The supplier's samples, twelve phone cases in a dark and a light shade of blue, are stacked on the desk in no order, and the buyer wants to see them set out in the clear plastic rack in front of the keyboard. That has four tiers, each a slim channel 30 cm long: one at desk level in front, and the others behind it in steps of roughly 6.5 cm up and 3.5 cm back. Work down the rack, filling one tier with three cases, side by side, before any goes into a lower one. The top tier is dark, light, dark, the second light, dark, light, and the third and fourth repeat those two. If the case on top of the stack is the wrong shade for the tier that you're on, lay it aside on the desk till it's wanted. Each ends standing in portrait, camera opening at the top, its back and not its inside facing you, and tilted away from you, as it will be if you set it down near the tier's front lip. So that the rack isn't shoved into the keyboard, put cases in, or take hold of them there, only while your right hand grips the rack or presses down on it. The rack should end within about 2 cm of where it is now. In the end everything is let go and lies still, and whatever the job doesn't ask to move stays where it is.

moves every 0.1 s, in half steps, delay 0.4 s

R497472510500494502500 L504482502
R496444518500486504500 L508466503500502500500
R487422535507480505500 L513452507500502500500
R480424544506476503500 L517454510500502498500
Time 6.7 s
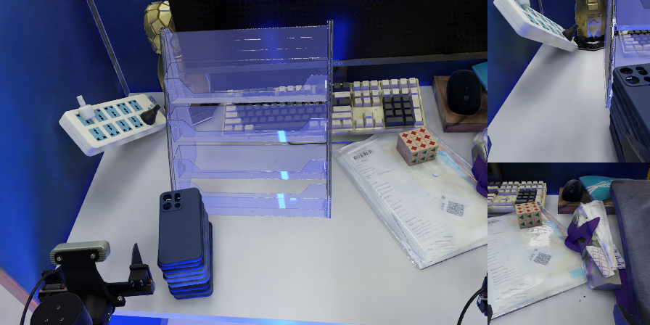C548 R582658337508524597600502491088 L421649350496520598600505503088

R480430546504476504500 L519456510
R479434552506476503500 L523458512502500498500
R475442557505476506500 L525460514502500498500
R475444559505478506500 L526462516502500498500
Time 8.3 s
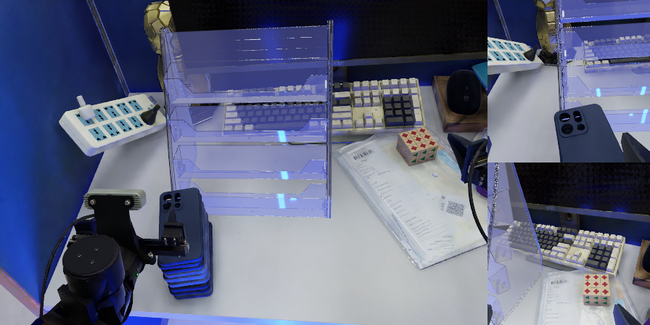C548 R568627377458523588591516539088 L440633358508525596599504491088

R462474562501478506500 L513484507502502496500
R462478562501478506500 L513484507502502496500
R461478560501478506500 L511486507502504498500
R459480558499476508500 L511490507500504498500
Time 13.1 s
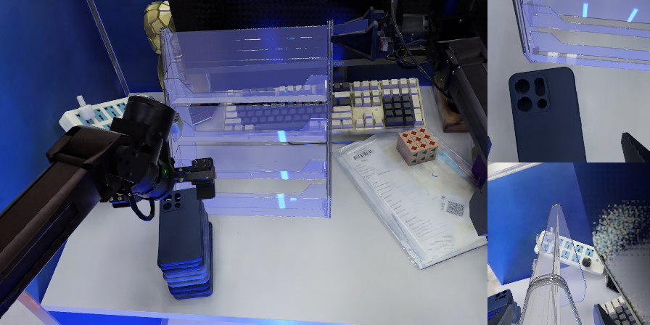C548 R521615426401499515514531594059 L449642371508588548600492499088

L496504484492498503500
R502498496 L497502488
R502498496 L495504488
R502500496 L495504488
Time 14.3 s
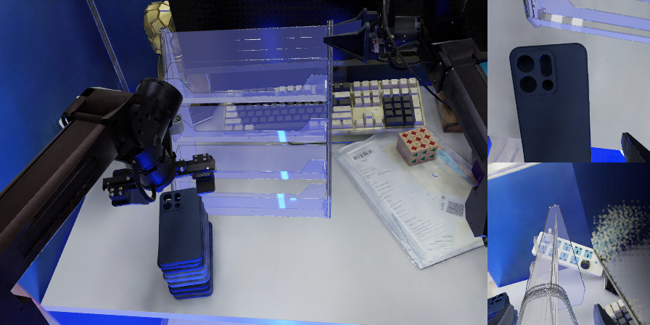C548 R518615426401499516515530594059 L448646369503597523600495507088

hold
hold
R500500500500500502500 L500506500494500499500
R500498500 L498510500486498499500
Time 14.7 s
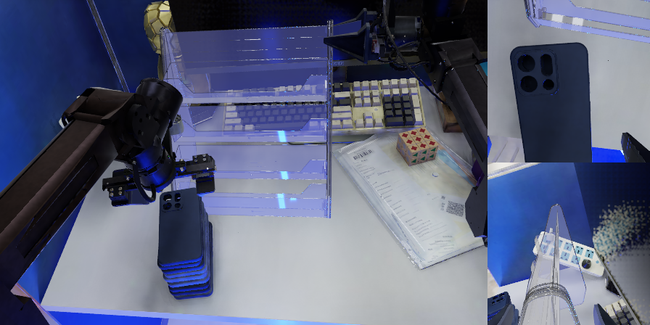C548 R518615426401499515514530594059 L448646369503597523600495507088

R500498498500500504500 L500512502480496500500
R498500496501502506500 L500512500480496498500
R498506498497502506500 L502512498480496498500
R496502498496502504500 L502510498480496498500
R498496498 L500510498480496498500
R498498498 L500512496478496498500
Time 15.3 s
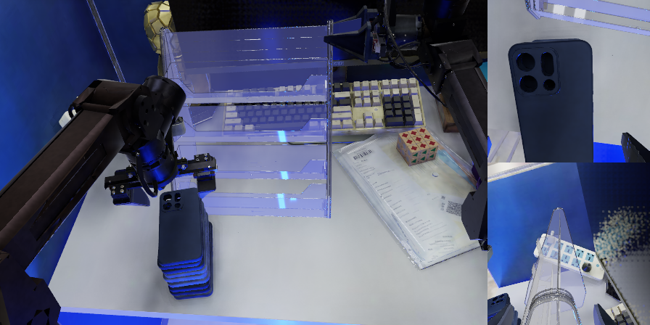C548 R518614426401497514513528595059 L447648369502599515600497509088

R498498498500502502493 L502506496486496499500
R498498498500502502493 L502502496494498499500
R498500502500500502484 L502496498
R498502502500500502487
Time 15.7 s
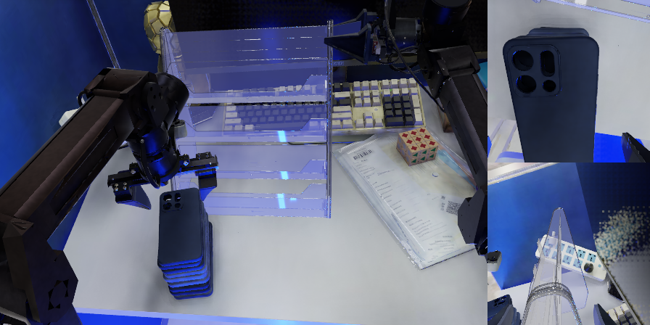C548 R518615426401496514512530595059 L447651369502600502599498512088

R498502502500500500493
hold
hold
hold
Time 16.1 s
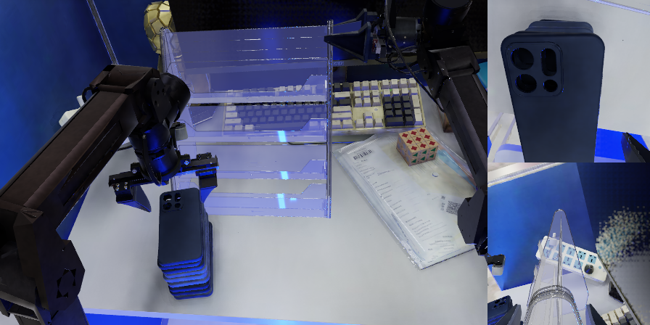C548 R518614426401495514512530595044 L447652369501600498599499513088

hold
hold
hold
hold
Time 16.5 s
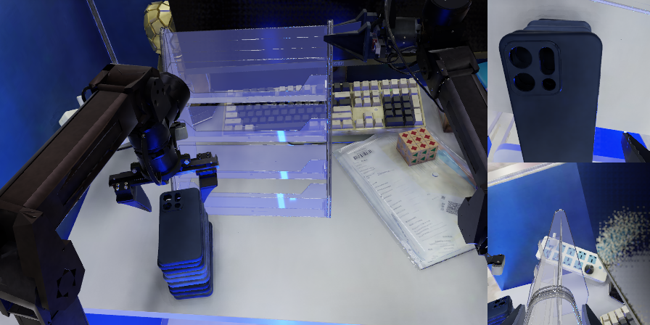C548 R518614426401495514512530595042 L447652369502600498599499513088

R500500500500502500484
R500500500500502500484
R500500502498502500485
hold
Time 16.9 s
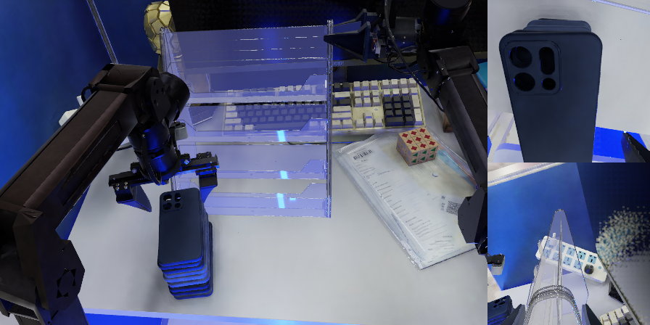C548 R518614426401495514512529595042 L447652369502600498599498513088

hold
hold
hold
hold
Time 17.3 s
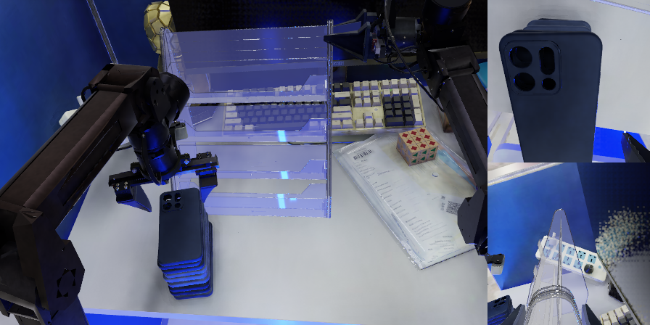C548 R518614426401495514512529595041 L447652369502600497599498513088

hold
L498516502
L496528502
L496534504500502500500
L498522504
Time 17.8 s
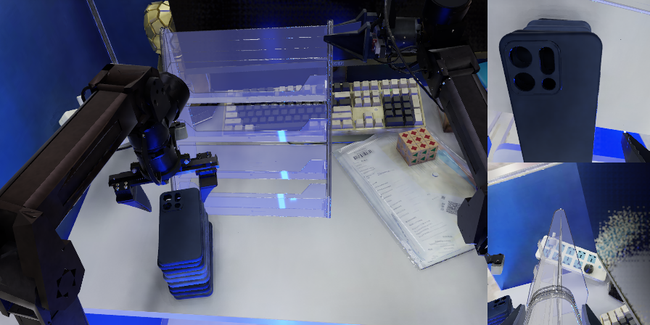C548 R518614426401496514512530595041 L447652369502600498599498513088

L500516504
L500516502
L500518502
L500518502
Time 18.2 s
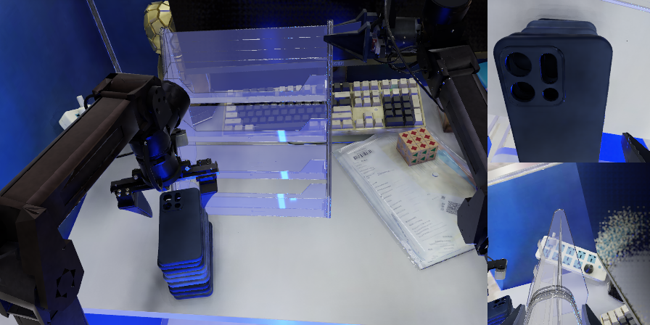C548 R518614426401496514512530595041 L446656368502600497599499513088

L500516502
L500512502
L500510502
L500508502
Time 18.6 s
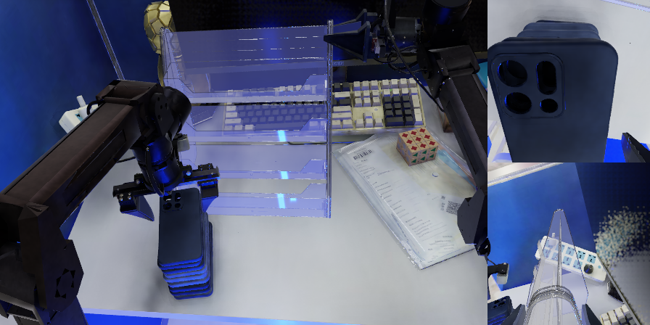C548 R518614426401495515513530595041 L446659368502600497599499513088

L500504502
L500504502500500500470
L500502502500500500470
L500502502500502500483
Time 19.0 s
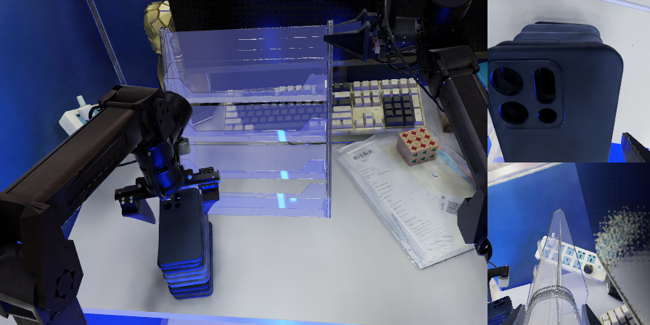C548 R518614426401495515513530595041 L446661369502600497599499513088

L500502502500502500488
L500502502500500500488
L500502502500500500488
L500488504
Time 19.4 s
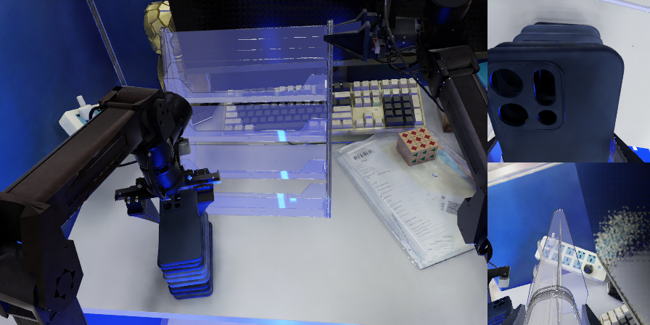C548 R518614426401495515513530595041 L446661369502600497599499513071

L501472506
L501448512508502499490
L502436518516502500490
L503422532528504501490
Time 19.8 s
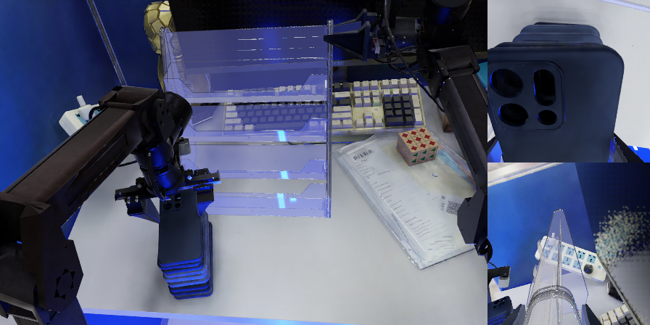C548 R518614426401495515513530595041 L446661369502600497599498512071

L504414542536504503490
L507412550540506502490
L507416558542506502490
L506416564544506502490
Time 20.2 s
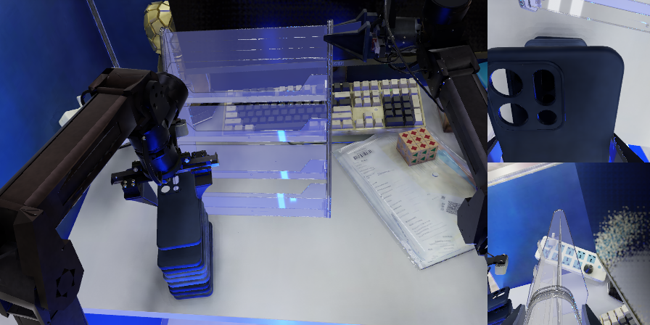C548 R518614426401495515513530595041 L447651373503600505599496512071

L508416566545504504490
L509416569547504504490
L511418571546504502490
L509420575546506502490
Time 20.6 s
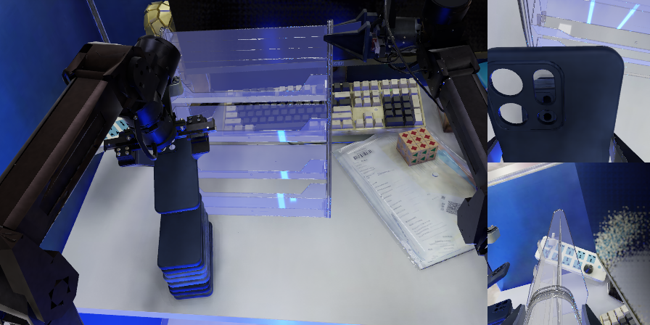C548 R518614426401495515513530595041 L449635383504595530600494507071

L510420579546506502490
L512424581546504502490
L510424583546504502490
L510430583548504501490
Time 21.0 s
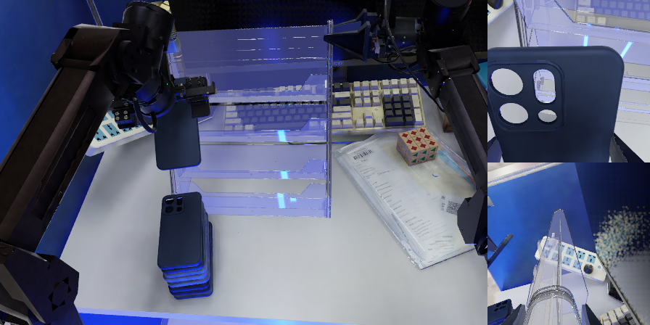C548 R518614426401495515513530595041 L451619395505584554600493502071

L510434581548504501490
L509446571548504501490
L507458558544504502490
L503466536534502501490
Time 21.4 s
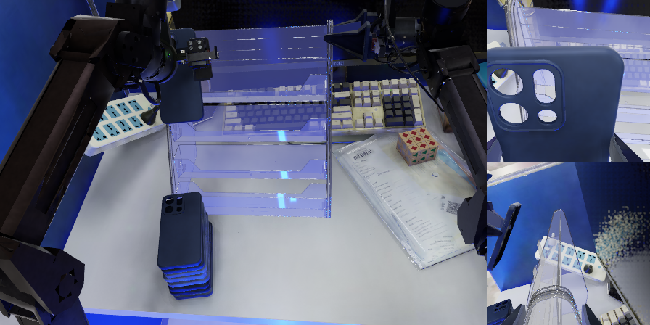C548 R518614426401495515513530595041 L454606409507566574600494496071

L501460528536502499490
L500464526536502499490
L500468526534502499490
L502470516524502498490
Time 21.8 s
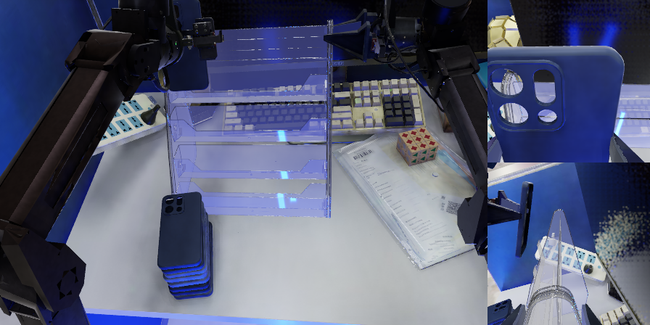C548 R518614426401495515513530594041 L456601420509547588600496492071

L503472512520502498490
L503476510518502498490
L503484514518502498490
L501484514518502498490
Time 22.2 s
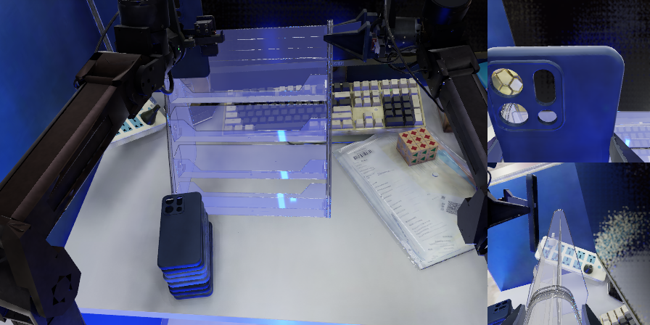C548 R518614426401495515513530594041 L456599425510533594599498490071

L501484514516500498490
L503486510512500499490
L502488504508500499490
L502488502
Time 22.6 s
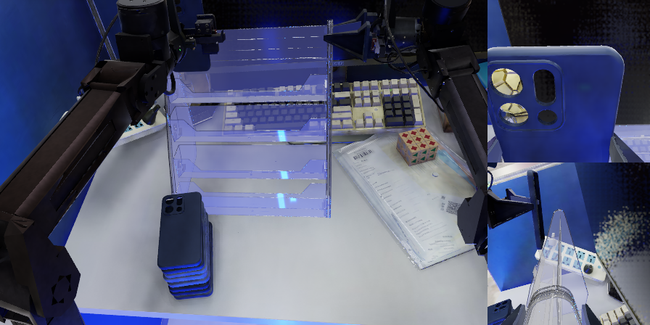C548 R518614426401495515513530594041 L456598427511526596599498489071

L500488502
L500488502
L502488500
L502490500
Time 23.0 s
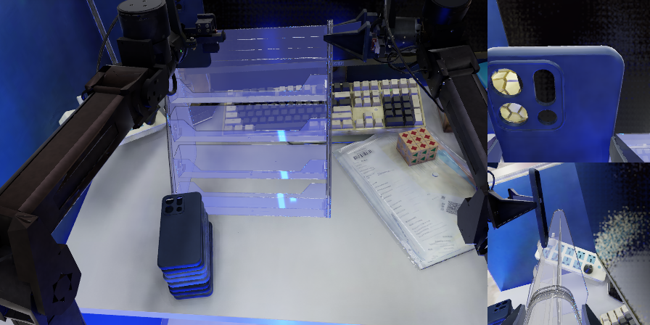C548 R518614426401495515513530594041 L456598428511522597599499489071

L500494500
hold
hold
hold
